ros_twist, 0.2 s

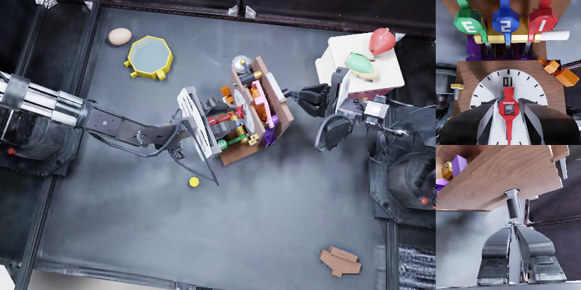R 147 -146 133, 32 86 -40, 56 17 81, 0. L 80 -22 135, 44 -74 -51, 86 50 1, 22. Camera -128 -18 718, 23 4 -97, 13 -99 -1

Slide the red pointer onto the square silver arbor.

right_twist: {linear: {x: -0.002, y: 0.001, z: 0.001}, angular: {x: 0.00, y: 0.00, z: 0.00}}
right_gripper: {position: 0.000}
left_twist: {linear: {x: 0.000, y: 0.000, z: 0.000}, angular: {x: 0.00, y: 0.00, z: 0.00}}
left_gripper: {position: 0.012}
